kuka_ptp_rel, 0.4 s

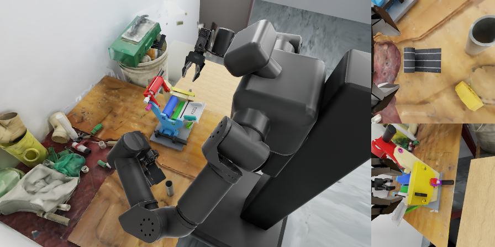R joints 3 -48 -3 -130 -175 -25 -85, 353 -222 234, 10 63 -77, -98 -7 -18, 45. L joints -30 51 -37 -108 -74 -79 -52, 359 224 94, 21 -12 -97, 47 88 -1, 94. Camera -1 540 1028, 25 -52 -82, -90 -44 0

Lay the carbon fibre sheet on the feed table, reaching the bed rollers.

R: GRIP(44.4)
L: PTP_REL {A1 -0.99, A2 -1.69, A3 -4.83, A4 2.95, A5 -10.15, A6 3.32, A7 8.17}
L: GRIP(82.7)
